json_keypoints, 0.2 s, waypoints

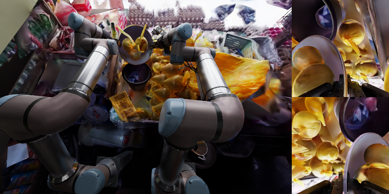R 847 -18 230, 42 56 -71, -41 82 40, 8. L 851 223 251, 41 -43 -80, 43 87 -25, 8. Camera 212 -31 817, 37 5 -93, 5 -100 -4
{"right": {"points": [797.3, -86.0, 316.0, 853.0, -29.8, 224.7, 841.5, -7.0, 236.0]}, "left": {"points": [801.4, 275.0, 346.9, 856.7, 235.2, 247.1, 844.6, 210.6, 254.2]}}

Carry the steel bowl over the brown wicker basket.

{"right": {"points": [764.0, -86.2, 308.5, 839.8, -25.3, 237.4, 829.4, -8.9, 243.3]}, "left": {"points": [760.4, 271.3, 342.4, 838.2, 228.8, 260.8, 828.5, 211.2, 263.3]}}
